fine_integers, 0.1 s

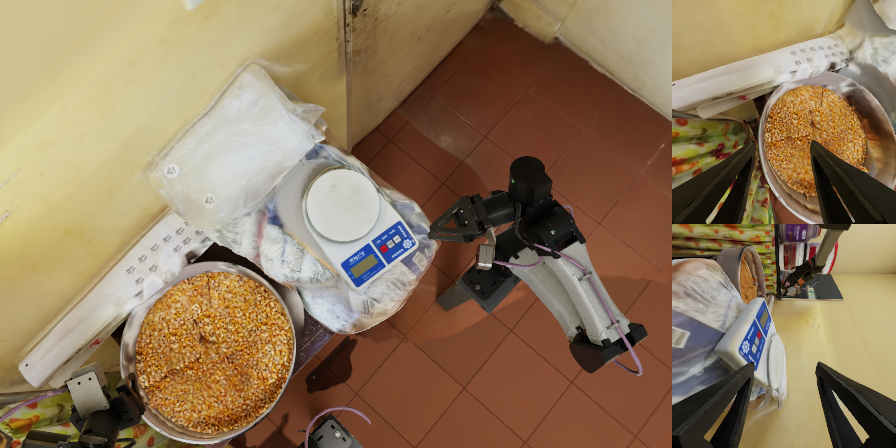R 142 -179 298, 46 89 -9, 3 8 100, 62. L 360 435 239, 53 -36 -77, -40 -90 14, 54. Camera 91 108 1303, 18 -16 -97, -70 -71 -2
14242,-17927,29776,4907,20460,18733,6183,36044,43475,23931,26786,-4977,9045,5435

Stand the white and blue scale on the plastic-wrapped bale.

done
